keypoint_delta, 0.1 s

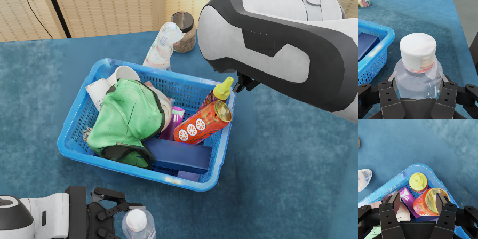R 102 584 401, -15 99 5, 63 14 -77, 53. L -77 662 113, 82 56 10, 13 -1 -99, 54. Camera 784, 0 89 46, 100 0 0

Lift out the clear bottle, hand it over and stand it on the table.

R502502505502502504511502500 L499509503496499539506498460
